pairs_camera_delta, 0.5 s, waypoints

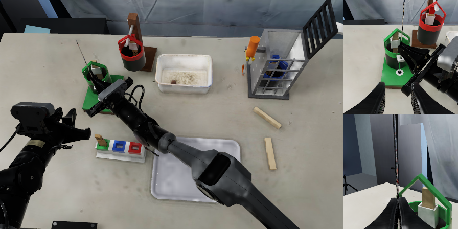R -228 -99 857, -71 -66 23, 70 -64 33, 1. L -257 -2 702, 9 -56 83, 100 7 -6, 27. Camera 850, -3 -44 -90

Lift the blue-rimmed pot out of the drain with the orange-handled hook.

R: position x=+0 y=-1 z=-2 rotation rx=+0.1 ry=-0.2 rz=-0.1 grip=+19 | L: rotation rx=-0.2 ry=-0.1 rz=-0.1 grip=+1
